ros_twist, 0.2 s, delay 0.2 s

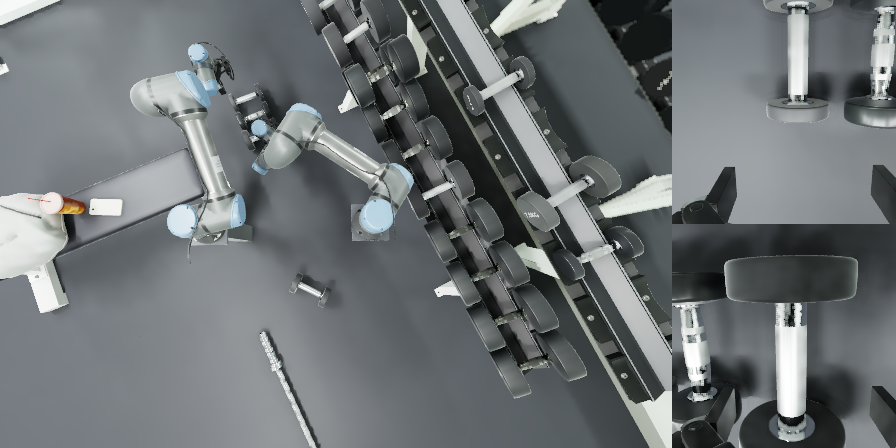R 569 201 146, 32 16 -93, -87 -34 -36, 88. L 787 394 286, 16 6 -99, -91 -37 -17, 87. Camera -127 -185 1708, 10 -1 -99, -3 -100 1

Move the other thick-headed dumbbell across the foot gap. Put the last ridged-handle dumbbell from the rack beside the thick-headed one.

right_twist: {linear: {x: -0.092, y: -0.197, z: 0.201}, angular: {x: -0.01, y: 0.00, z: 0.01}}
right_gripper: {position: 0.088}
left_twist: {linear: {x: 0.000, y: 0.000, z: 0.000}, angular: {x: 0.00, y: 0.00, z: 0.00}}
left_gripper: {position: 0.087}
